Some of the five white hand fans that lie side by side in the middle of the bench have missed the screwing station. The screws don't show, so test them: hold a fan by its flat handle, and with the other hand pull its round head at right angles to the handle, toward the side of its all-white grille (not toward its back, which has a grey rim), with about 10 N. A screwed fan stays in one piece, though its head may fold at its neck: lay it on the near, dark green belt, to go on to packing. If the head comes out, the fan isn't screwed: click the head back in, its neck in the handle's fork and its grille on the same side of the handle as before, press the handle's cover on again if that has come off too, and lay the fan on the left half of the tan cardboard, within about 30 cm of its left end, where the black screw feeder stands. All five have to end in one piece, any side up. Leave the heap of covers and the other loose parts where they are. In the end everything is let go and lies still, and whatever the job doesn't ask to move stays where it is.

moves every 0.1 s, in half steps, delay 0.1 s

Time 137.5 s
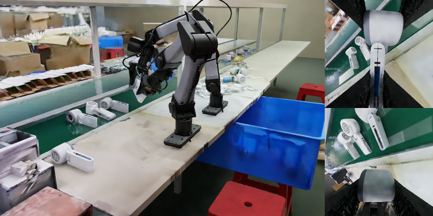C519 R471587574465586462574550545055 L475590558435565539575551542020

R503500496
R503500496
R503500496
R503500496
R503500496
R503500496
R503502496
R503500496
hold
R497498495
R492494493498500501490
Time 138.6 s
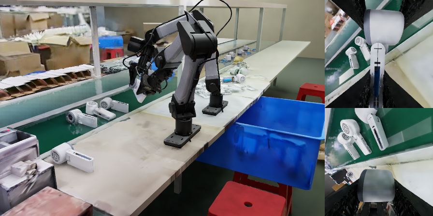C519 R471587574465586463575549545055 L474590559435565539575551541020

R481488490496500505490 L501504497
R474484487495498507490 L501504497
R469480485496498509490 L501504497
R464476481494498510490 L501506497
R461476478493498513490 L503506496
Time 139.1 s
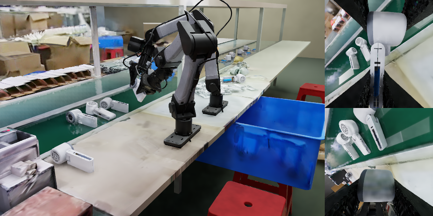C519 R471587575466587464575548545055 L474589559434564539575551542020

R457476476492496514490 L504508495
R457478476491496512490 L504510495
R453476473490496515490 L504510495
R452474471490496515490 L505510497
